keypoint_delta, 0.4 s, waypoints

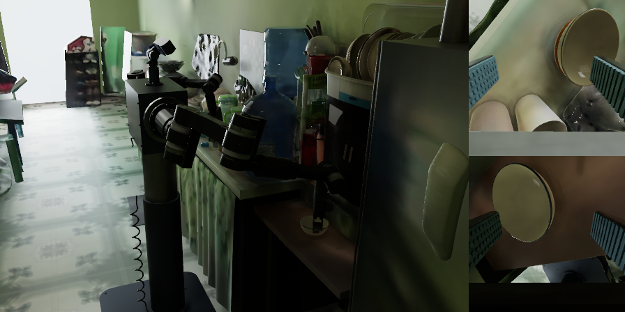R 316 817 1490, 5 86 50, -12 50 -85, 83. L -79 719 2195, 13 90 42, 39 -43 81, 83. Camera 908, 0 34 94, 100 0 0

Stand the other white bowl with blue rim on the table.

R500500500501498503499503496 L508500512502483516516502510
